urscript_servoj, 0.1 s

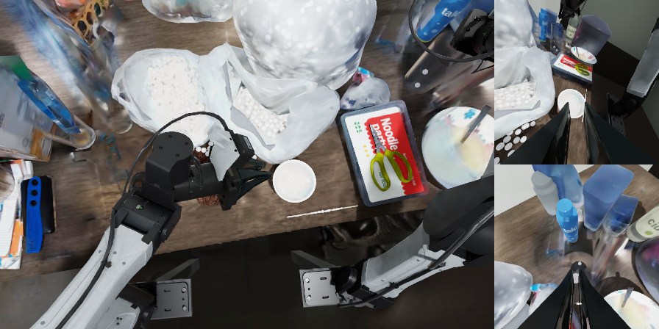R joints -27 118 112 -46 -1 0, 485 -478 200, 57 -27 -78, -45 -89 -2, 10. L joints -29 76 41 3 48 -1, 247 -46 183, 15 -92 -36, -86 -30 40, 22. Camera 148 -8 762, 19 -2 -98, -7 -100 1
servoj([-0.4793, 2.0561, 1.9620, -0.7963, -0.0240, 0.0061]) # right
rq_move(228) # right
servoj([-0.4988, 1.3193, 0.7094, 0.0549, 0.8319, -0.0169]) # left
rq_move(197) # left

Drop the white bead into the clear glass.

servoj([-0.4766, 2.0716, 1.9418, -0.7913, 0.0030, 0.0090]) # right
rq_move(232) # right
